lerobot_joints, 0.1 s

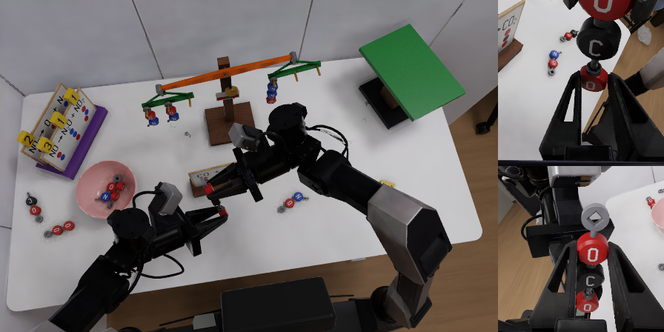R joints 37 112 -91 0 66 7, 266 57 289, -26 96 -15, 86 16 -48, 23. L joints -36 81 -43 -17 -33 -21, 230 55 233, 30 -90 -31, -74 -43 53, 25. Camera 84 16 944, 32 -5 -95, -15 -99 0
{"right_j1.pos": 37.2, "right_j2.pos": 112.5, "right_j3.pos": -90.5, "right_j4.pos": -0.2, "right_j5.pos": 65.9, "right_j6.pos": 7.4, "right_grip.pos": 24, "left_j1.pos": -35.9, "left_j2.pos": 81.1, "left_j3.pos": -43.1, "left_j4.pos": -17.5, "left_j5.pos": -32.9, "left_j6.pos": -20.6, "left_grip.pos": 25}

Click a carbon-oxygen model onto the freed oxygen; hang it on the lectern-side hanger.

{"right_j1.pos": 37.2, "right_j2.pos": 112.0, "right_j3.pos": -89.9, "right_j4.pos": -0.5, "right_j5.pos": 65.5, "right_j6.pos": 8.0, "right_grip.pos": 0, "left_j1.pos": -35.0, "left_j2.pos": 81.0, "left_j3.pos": -44.8, "left_j4.pos": -16.2, "left_j5.pos": -33.4, "left_j6.pos": -19.8, "left_grip.pos": 0}
